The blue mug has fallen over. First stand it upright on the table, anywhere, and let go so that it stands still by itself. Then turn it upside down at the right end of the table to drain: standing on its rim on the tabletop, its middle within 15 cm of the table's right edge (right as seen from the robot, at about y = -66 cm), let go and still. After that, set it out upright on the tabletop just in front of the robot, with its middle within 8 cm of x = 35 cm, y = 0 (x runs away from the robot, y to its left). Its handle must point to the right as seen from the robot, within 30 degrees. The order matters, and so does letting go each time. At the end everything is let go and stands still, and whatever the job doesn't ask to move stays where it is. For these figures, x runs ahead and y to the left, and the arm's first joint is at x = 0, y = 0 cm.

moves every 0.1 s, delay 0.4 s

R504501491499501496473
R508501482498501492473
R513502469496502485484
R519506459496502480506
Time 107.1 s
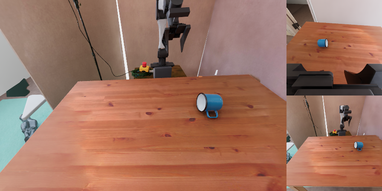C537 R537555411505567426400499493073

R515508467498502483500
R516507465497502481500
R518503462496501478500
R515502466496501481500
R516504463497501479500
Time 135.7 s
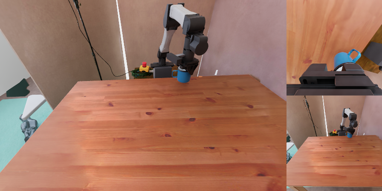C537 R562585405498600505463495593011

R497490495496501499490
R498492496497501499490
R500492497497501499490
R501493498497500499490
R501494499
R501494499
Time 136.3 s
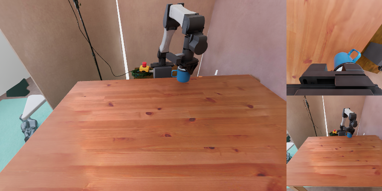C537 R561584404498600504463495593011

R501494499
R501495499
R501496499
R501498499
hold
hold
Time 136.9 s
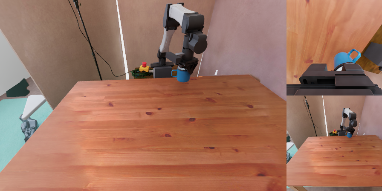C537 R561583404499600503463497593011

hold
R500507500
R500512500
R500518500
R500522500
R501522499
R501519497
R501517496
R501517497
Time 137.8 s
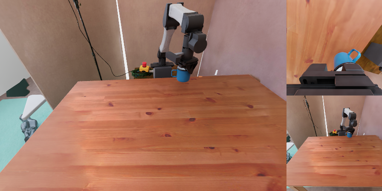C537 R561585405498600504463496593010

R501515497
R501515498
R501514498
R501513498
R501510499
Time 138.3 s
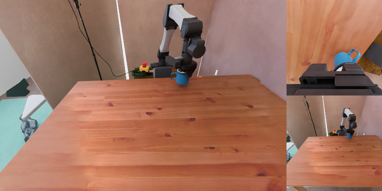C537 R561589405498600503463496593010

R501508498
R500508499
R500508500
R500508500
R500506500
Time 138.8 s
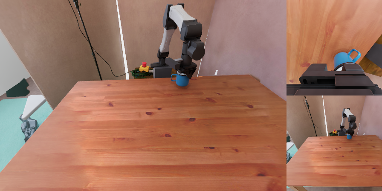C537 R561591404499600503463497593010

R500503499
R501502499
R501502499
R501502499
R500502499
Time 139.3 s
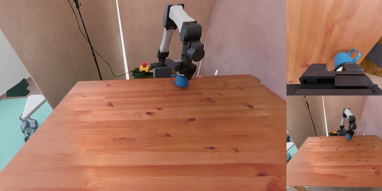C537 R561592404499600503463497593010

R501502499
R501502499
R500502499
R500502499
R501502499
R501502499
R500502499500500500530
R500502499500500500530
R500501499500500500527
R500500502501500500506
R500500504
R500500504
R499500504
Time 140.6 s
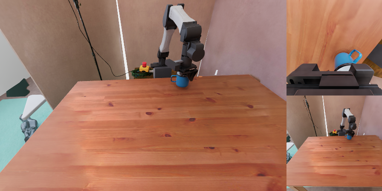C537 R561593403499600501463499593042

R499500504
R499500504
R499500504
R499500504
R499492503
R500483503
R499471502
R499460499500501499500
R495461501500505496500
R490466506502509494500
R484474512504515490500
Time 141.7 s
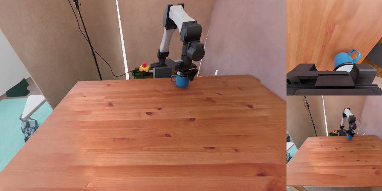C537 R561588404499600502463498593040

R481474512502519486500
R483475512500522483500
R485479514501523482500
R489482511500523481500
R492484508500522481500
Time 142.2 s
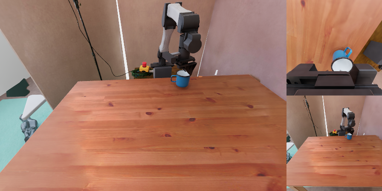C537 R556580405505600504472498596040

R496486502498517485500
R498486497496515487500
R499487495495513489500
R497488495494513490500
R497489493494511492500
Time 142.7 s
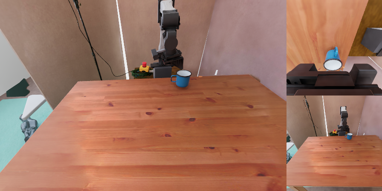C537 R548576413525597506500494600040

R497489492494510492500
R497490492494510492500
R496490493495510493500
R496490493495509494500
R497490492494508494500
